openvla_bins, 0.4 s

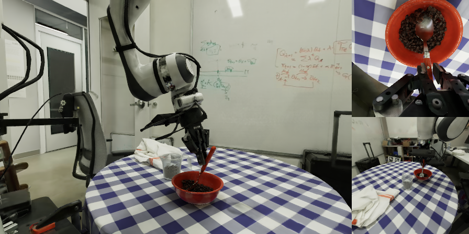R 84 133 578, 27 96 -10, 58 -8 81, 15. Camera 306, 1 -100 -9

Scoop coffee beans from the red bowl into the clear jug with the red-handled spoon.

137 146 124 165 123 185 0
